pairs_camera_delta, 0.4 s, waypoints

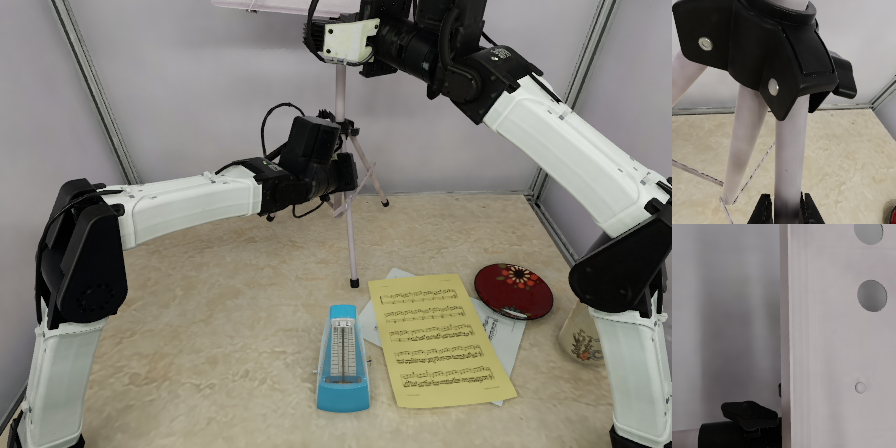R 18 -301 571, -59 -57 57, 10 -75 -65, 3. L 16 -107 761, 37 -25 89, 91 -8 -40, 13. Camera 666, -1 -77 -64

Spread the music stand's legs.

R: position x=+5 y=-15 z=-14 rotation rx=+3.5 ry=-0.9 rz=+2.5 grip=-3 | L: position x=+2 y=+14 z=+15 rotation rx=-3.2 ry=+1.0 rz=-0.1 grip=-13
